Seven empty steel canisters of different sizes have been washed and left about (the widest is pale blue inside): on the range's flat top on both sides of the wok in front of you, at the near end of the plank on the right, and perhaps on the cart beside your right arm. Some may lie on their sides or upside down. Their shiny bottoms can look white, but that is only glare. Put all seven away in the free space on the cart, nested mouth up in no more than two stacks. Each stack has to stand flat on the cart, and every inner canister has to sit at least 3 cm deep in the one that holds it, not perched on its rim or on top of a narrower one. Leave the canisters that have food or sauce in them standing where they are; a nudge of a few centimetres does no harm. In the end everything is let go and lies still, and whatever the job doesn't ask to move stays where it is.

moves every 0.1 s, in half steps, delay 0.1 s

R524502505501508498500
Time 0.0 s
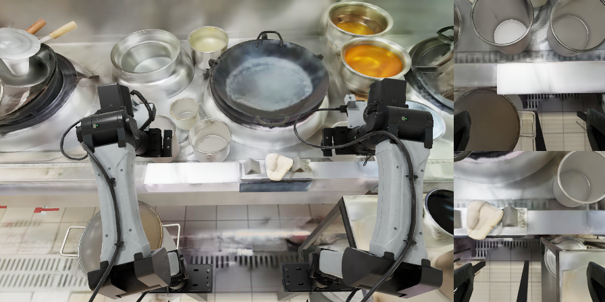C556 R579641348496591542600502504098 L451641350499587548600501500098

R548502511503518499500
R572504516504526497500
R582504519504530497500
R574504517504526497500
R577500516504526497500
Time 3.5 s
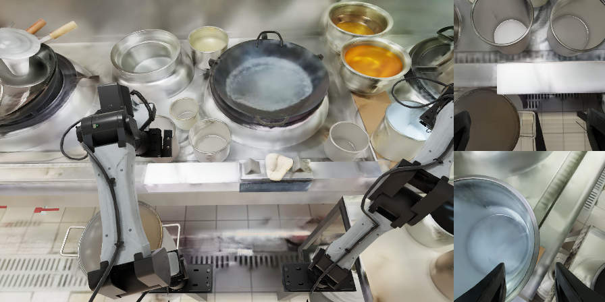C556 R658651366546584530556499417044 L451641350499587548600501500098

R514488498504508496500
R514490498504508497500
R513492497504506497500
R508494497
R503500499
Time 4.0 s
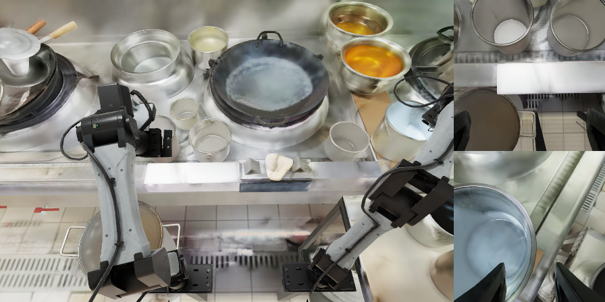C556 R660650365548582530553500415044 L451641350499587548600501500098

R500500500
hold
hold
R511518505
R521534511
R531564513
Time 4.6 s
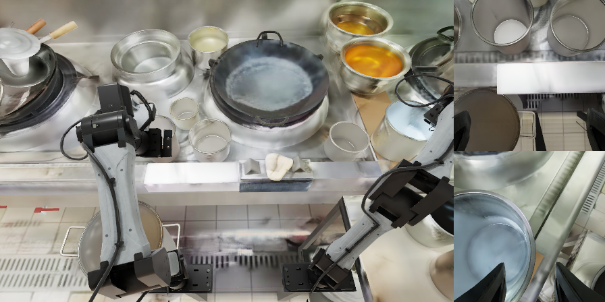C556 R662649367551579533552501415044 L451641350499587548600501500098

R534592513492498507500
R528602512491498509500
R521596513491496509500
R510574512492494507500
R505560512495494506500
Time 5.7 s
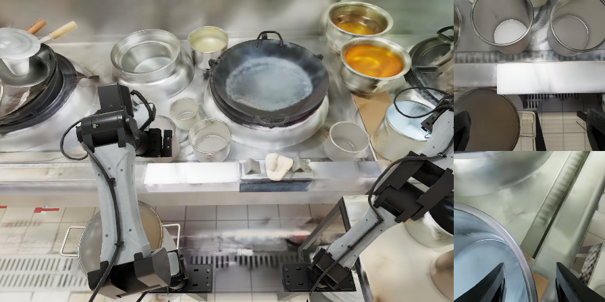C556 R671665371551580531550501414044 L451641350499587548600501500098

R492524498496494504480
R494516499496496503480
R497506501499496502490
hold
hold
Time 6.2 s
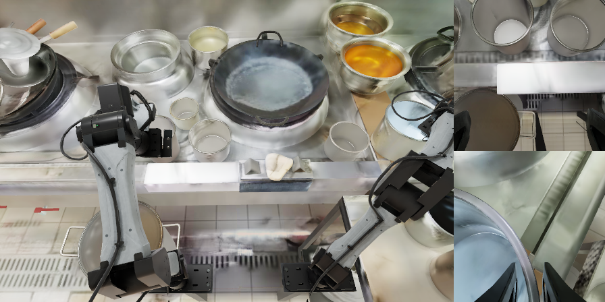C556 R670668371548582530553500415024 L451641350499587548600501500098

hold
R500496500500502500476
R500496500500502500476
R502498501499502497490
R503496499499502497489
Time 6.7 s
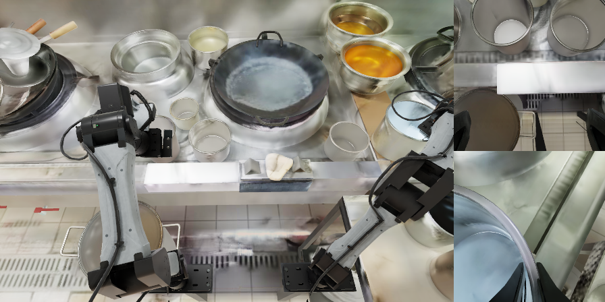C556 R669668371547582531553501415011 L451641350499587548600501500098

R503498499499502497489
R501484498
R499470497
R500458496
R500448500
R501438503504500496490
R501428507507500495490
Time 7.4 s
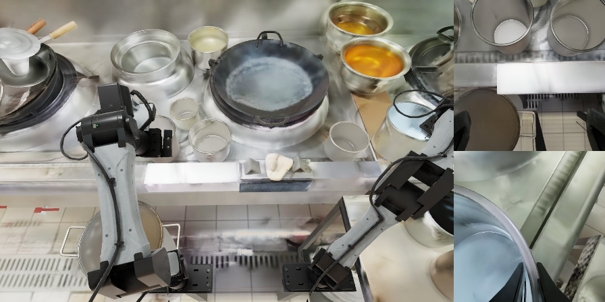C556 R669666369546585526552498415011 L451641350499587548600501500098

R504434511511498492490
R503446513513498491490
R500460509510498494490
R500464509510500494490
R500462509512500495490
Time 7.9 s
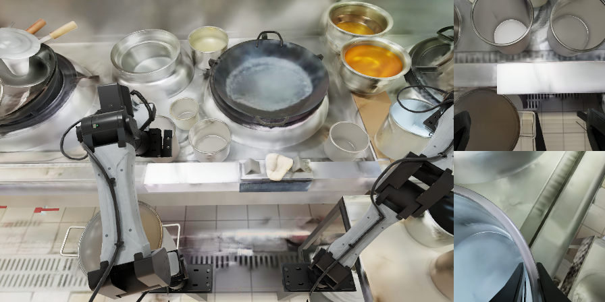C556 R669663369546585526553497415011 L451641350499587548600501500098

R500462509512500495490
R500464509512500495490
R498468508509500496490
R497474505508500497490
R496478503505500498490
R496486500
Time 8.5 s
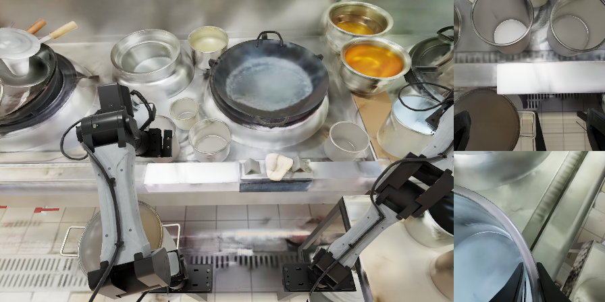C556 R670660370548583528553498415011 L451641350499587548600501500098

R496488500
R494490499
R496490498
R497490496
R497492496
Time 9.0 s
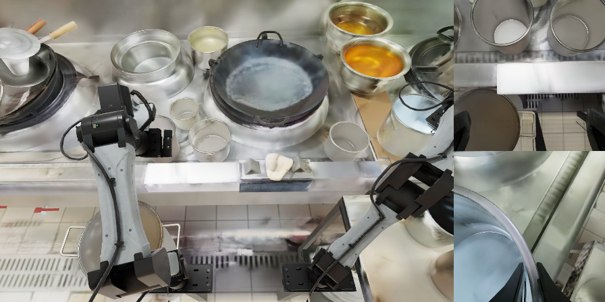C556 R670659370548583529552499415011 L451641350499587548600501500098

R496492498
R498496499
hold
hold
hold
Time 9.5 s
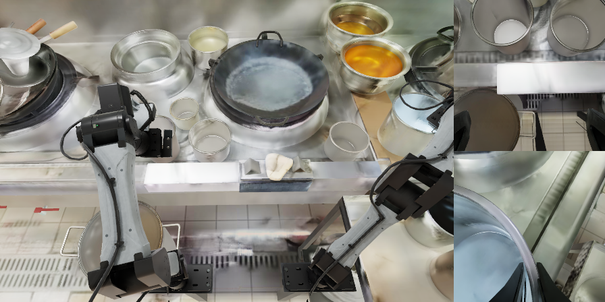C556 R669658370549582529552500415011 L451641350499587548600501500098

hold
R491486482503502504490
R479470465506506505490
R467456445510508507490
R463452430510510507490
R463470428506510510490
R462494429504510511490
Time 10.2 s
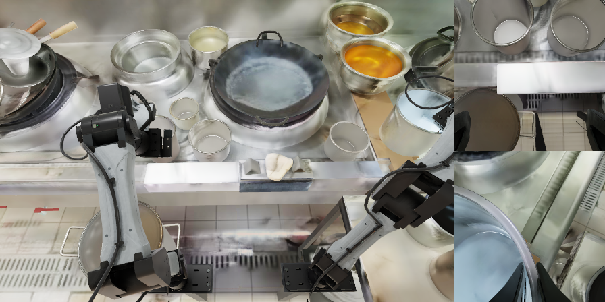C556 R663646360549580533549506413011 L451641350499587548600501500098

R459512430500510513490
R458516428499510515490
R471518445499508511490
R471520445497508510490
R465524440497508510490
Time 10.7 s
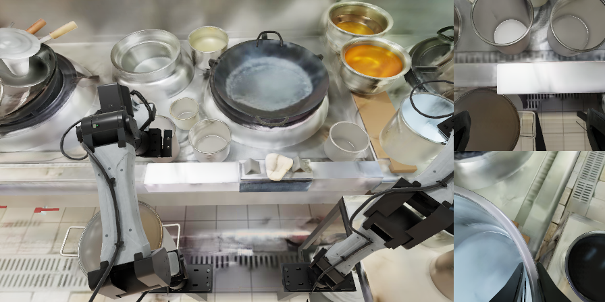C556 R655641347549581533544510411011 L451641350499587548600501500098

R462526429497510510490
R471524445497508510490
R471524445496508509490
R469534442495510511490
R463540428494512513490
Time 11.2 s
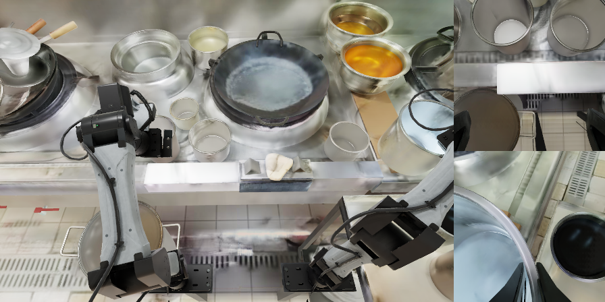C556 R647640335549581531539511409011 L451641350499587548600501500098

R461534422496514509490
R461532422495514506490
R462536429494512508490
R466544429491514509490
R470550427489516508490
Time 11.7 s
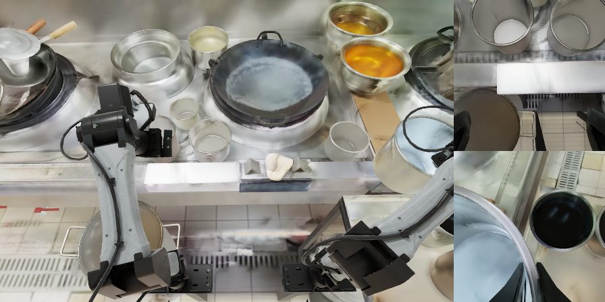C556 R637639319553580528531512406011 L451641350499587548600501500098

R476550436488514510490
R478554433489516508490
R480558429487520507490
R488556445487516507490
R494558450487518504490
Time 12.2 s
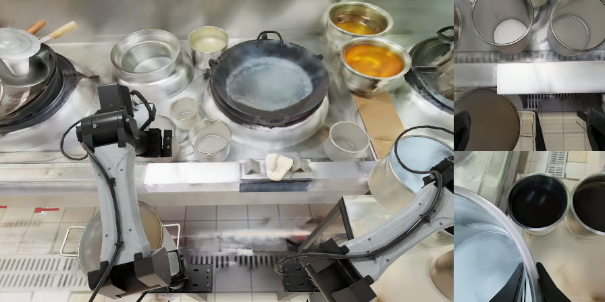C556 R629642306556580521522511403011 L451641350499587548600501500098

R497568447484520505490
R500580446484522505490
R505582451485522504490
R508588466487518504490
R509594473487514507490
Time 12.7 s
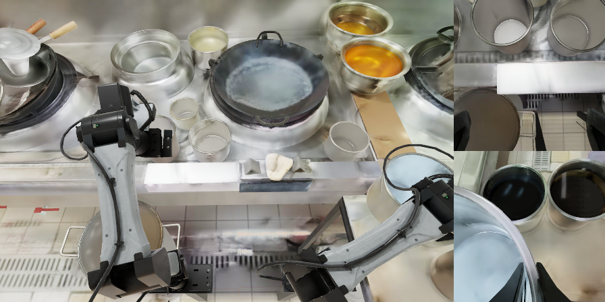C556 R627651298560579513512507401011 L451641350499587548600501500098

R510602480488510510490
R508608484490508511490
R504612487490506511490
R502614487490506511490
R502590487490506511490
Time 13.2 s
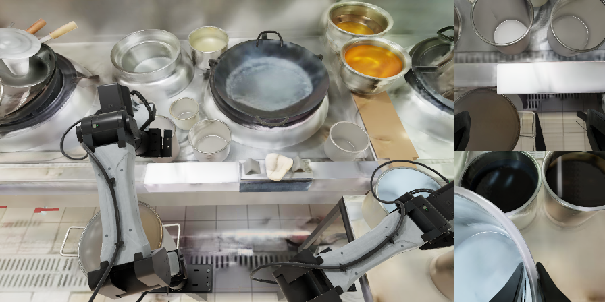C556 R628667297560579511510506401011 L451641350499587548600501500098

R500584487491506509490
R501578489492506507490
R499582488491506509490
R497578487490504511490
R497570487491504509490
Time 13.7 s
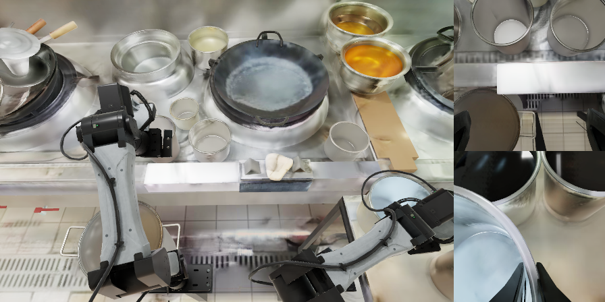C556 R628676297560579510509506401011 L451641350499587548600501500098

R496562489491504509490
R496556489491504509490
R496552489491504509490
R496554489491504509490
R497554487491504509490
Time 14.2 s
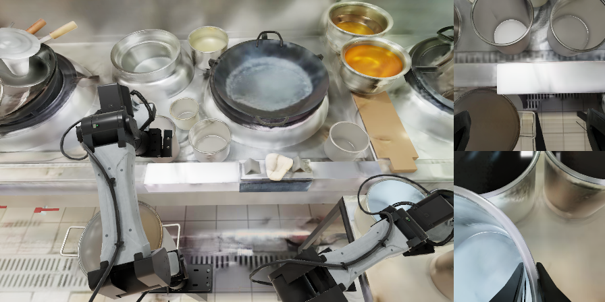C556 R629681297560579510509506401011 L451641350499587548600501500098

R496556487491504509490
R495550488491502509490
R495544488491502509490
R496538489491502509490
R496536489491502509490
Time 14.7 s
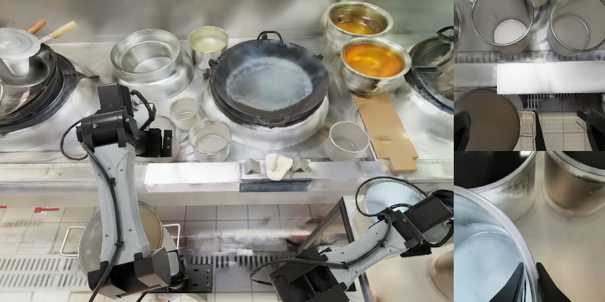C556 R629683297560579510509506401011 L451641350499587548600501500098

R496538489491502509490
R496538489491502509490
R495532488492502507490
R496520491495502506490
R500508496
R500506496
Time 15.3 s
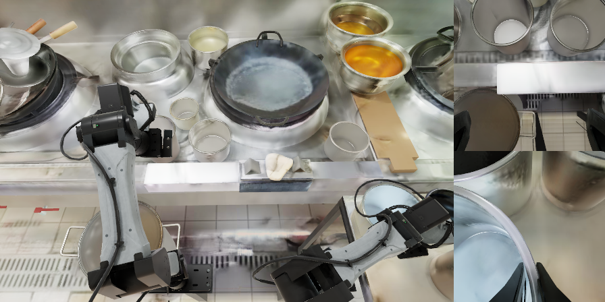C556 R628687296558581508508504400011 L451641350499587548600501500098

R500504496
R500502496
R499502497
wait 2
R499502497498500499533
R499502497498500499533
R498504499497500501523
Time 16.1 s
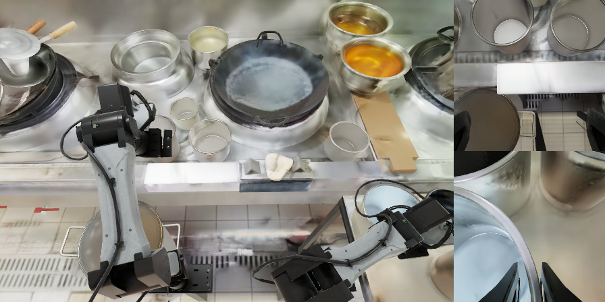C556 R628687295558581507507503400042 L451641350499587548600501500098

R497506501
R496504503
R496504503
R496504503
R496504503
R498502504
R496484503
R493468501
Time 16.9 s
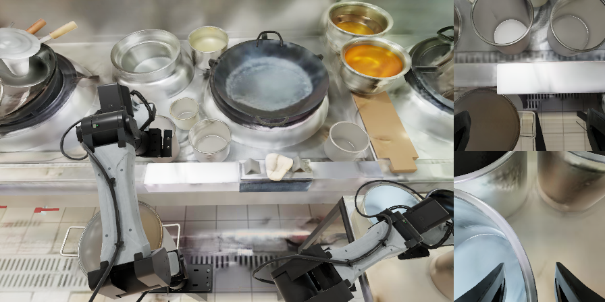C556 R628687295557582505506502400043 L451641350499587548600501500098

R494438504
R502406510506498492500
R496394518504494491500
R486396524504490491500
R470410537503480495500
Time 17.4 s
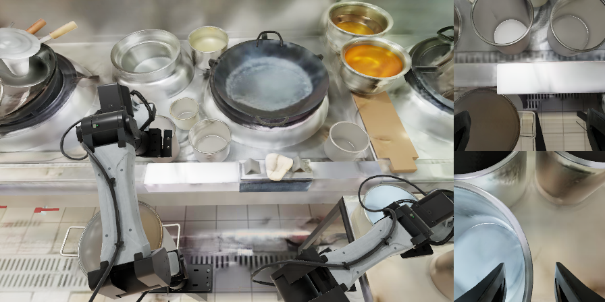C556 R623677295552585505511499401043 L451641350499587548600501500098

R459422542504476497500
R470440534504482497500
R465448538504480497500
R452452543503476499500
R453454541504478500500
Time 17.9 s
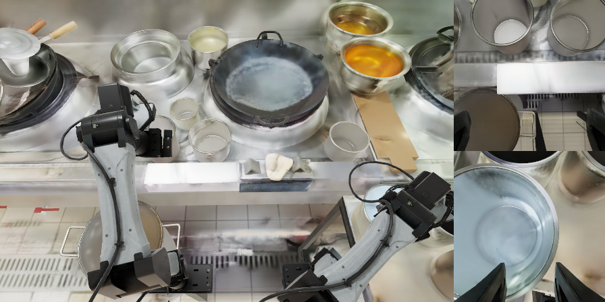C556 R613669303546588513532497405043 L451641350499587548600501500098

R453456541506478501500
R446456545506478501500
R449460544506478501500
R447464543508480502500
R443468543507480504500
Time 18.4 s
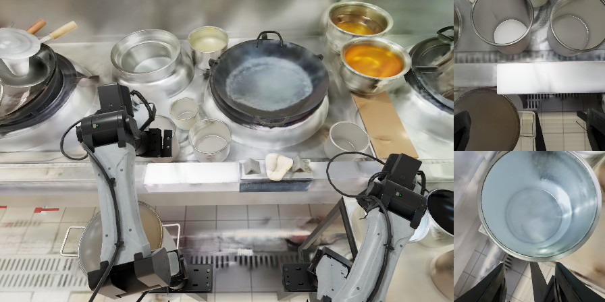C556 R601665312539590522553498415043 L451641350499587548600501500098

R445470542507482504500
R444470544509484504500
R439472546509482504500
R437472545509482504500
R436474544509482504500
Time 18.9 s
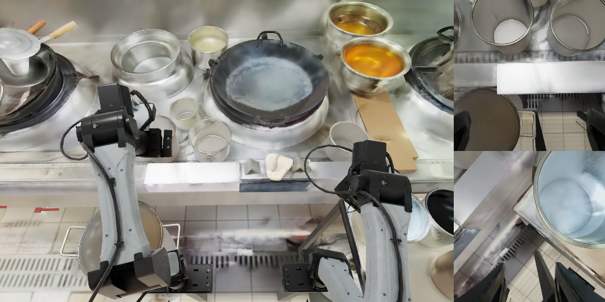C556 R587663321528591529570501429043 L451641350499587548600501500098

R434476543511482505500
R431478544510480507500
R455478531509490504500
R453478535511490505500
R441478542513484506500
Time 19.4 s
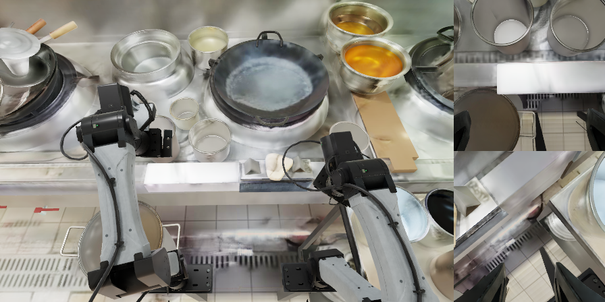C556 R574663328520592533581503442043 L451641350499587548600501500098

R427476551513478506500
R446478540511486505500
R445480538511486505500
R435482541512482508500
R422480548513476509500
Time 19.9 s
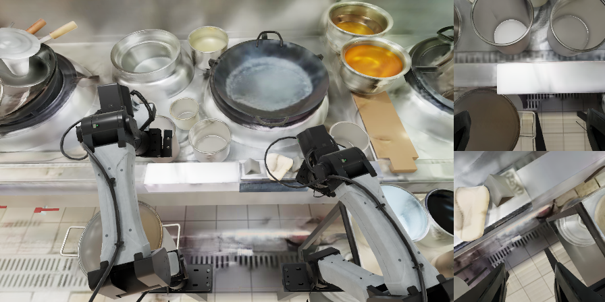C556 R562663336513592537590505456043 L451641350499587548600501500098

R439482537510482507500
R437482536510482507500
R428482540510478507500
R416482547510472507500
R434484534508478506500
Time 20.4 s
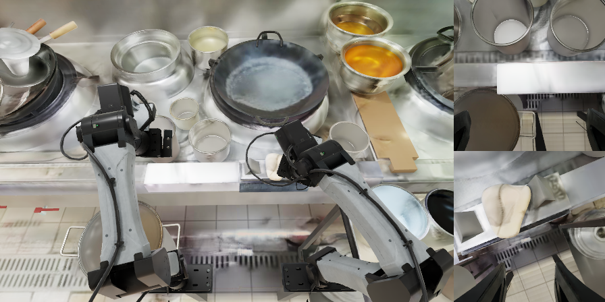C556 R548664344505591542595508470043 L451641350499587548600501500098

R434484534508476506500
R425482538510472507500
R412486546508468506500
R430486532506474505500
R430486532507474504500
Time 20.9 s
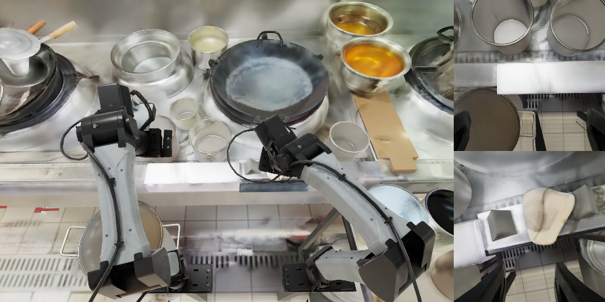C556 R535666351497590544599510486043 L451641350499587548600501500098

R423484537509472504500
R411486545509466504500
R430488532507472504500
R428488531507472504500
R419486536510470503500
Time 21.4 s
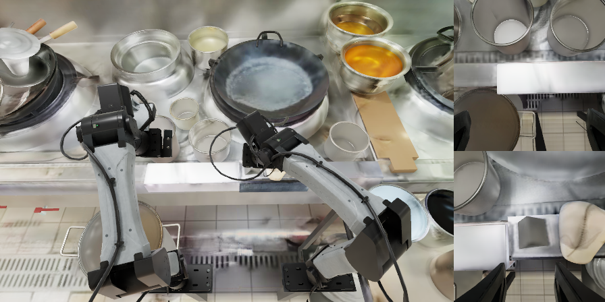C556 R523667357490589545599510503043 L451641350499587548600501500098

R407488543510466503500
R427490530506472501500
R427490530506472501500
R419486536510470503500
R405490542510466503500
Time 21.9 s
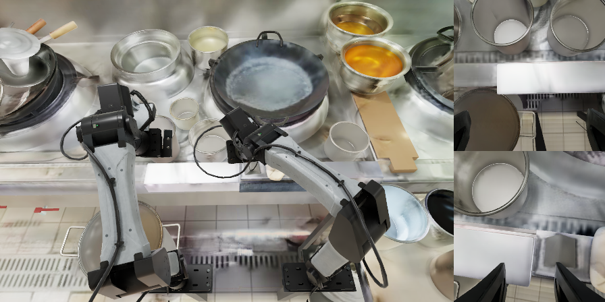C556 R509669365483587546598508520043 L451641350499587548600501500098

R427492530506472501500
R425494529506470501500
R418490535508468502500
R404494539509464500500
R424494527506470501500
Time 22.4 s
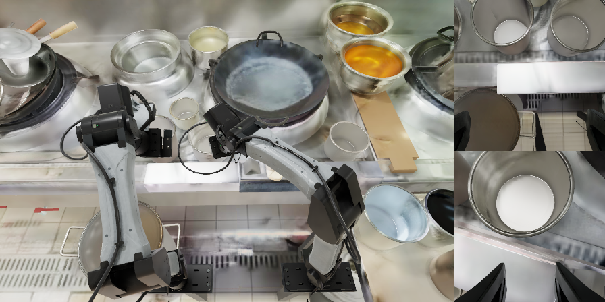C556 R496672372478587544593505537043 L451641350499587548600501500098

R427496526507470499500
R428490529508472502500
R425492529508472502500
R435496523506474501500
R447492516506480501500
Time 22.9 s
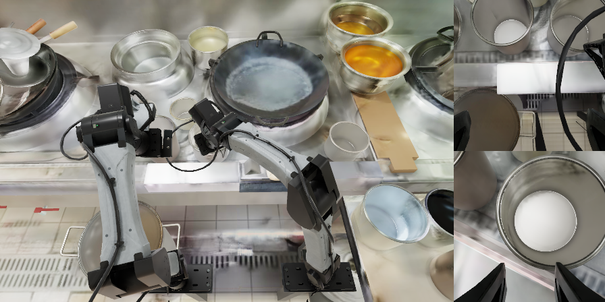C556 R485675378474587542586501551043 L451641350499587548600501500098

R453490512505482503500
R459488511504484502500
R462490510504486502500
R463494506502486501500
R466494505501488503500
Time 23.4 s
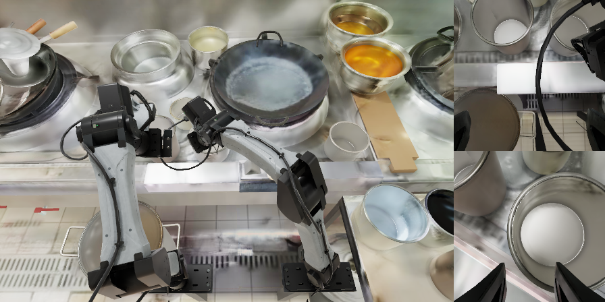C556 R480675381472586542582498557043 L451641350499587548600501500098

R466494505501488503500
R466494505501488503500
R470492503501490503500
R473492500501492503500
R479490498501494503500
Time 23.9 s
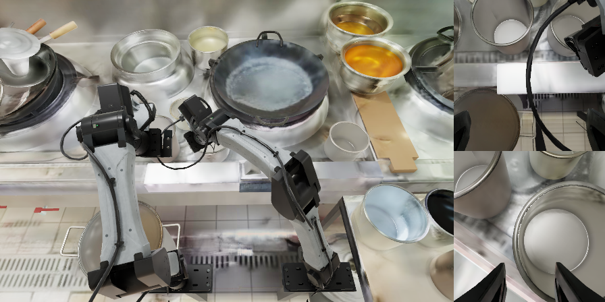C556 R477676382471586541580497560043 L451641350499587548600501500098

R480490499500494504500
R483490498500494504500
R483490498500496504500
R486492497
R490496497
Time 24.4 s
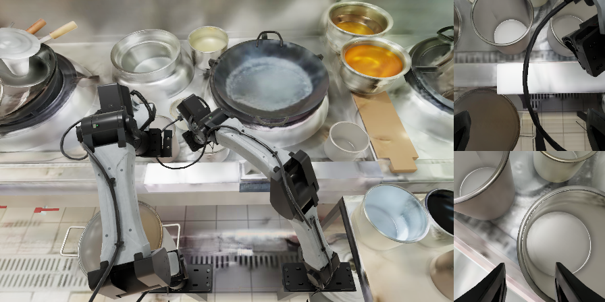C556 R475675382470586541578498562043 L451641350499587548600501500098

R495500497
R500500500
hold
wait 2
R491518504
R483536507
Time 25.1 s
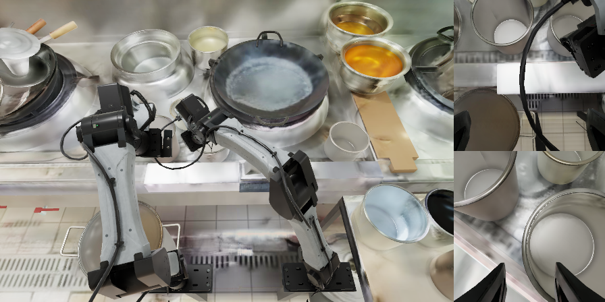C556 R475675382469586540578499562043 L451641350499587548600501500098

R473560513
R472578515
R480586517
R490590520
R499576515496502496500
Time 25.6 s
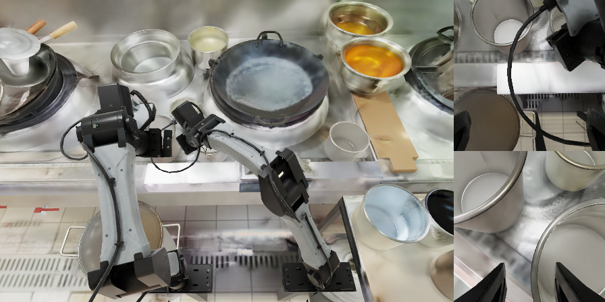C556 R468686386467585542577499563043 L451641350499587548600501500098

R507562513
R512540508
R512528504
R513524502
R513522502
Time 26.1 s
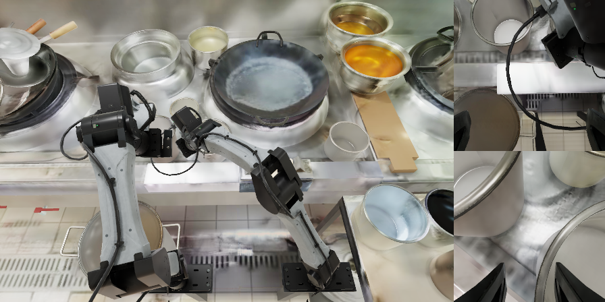C556 R467691387467585541577499563043 L451641350499587548600501500098

R513522502
R511520501
R510512503499502497480
R507508504500502500480
R505504503500502500490
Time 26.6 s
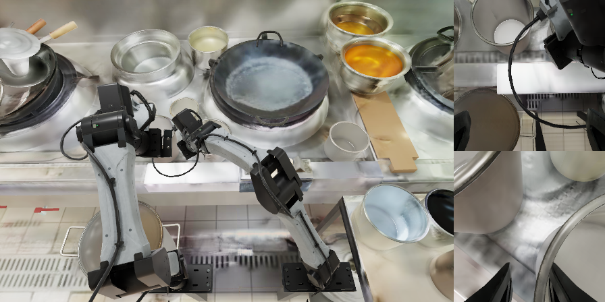C556 R468694388469586541578499563024 L451641350499587548600501500098

R501500498
R500494500
R498494499
R498496499500498500476
R498496499500498500476
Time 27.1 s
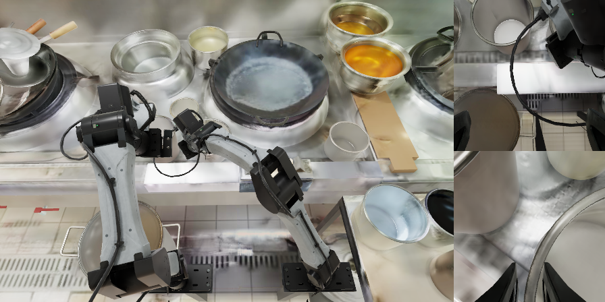C556 R468695388469586541578498563011 L451641350499587548600501500098

R497496496499498502490
R496496498500500500490
R496496498500500500490
R497482496
R498468495
R497456496
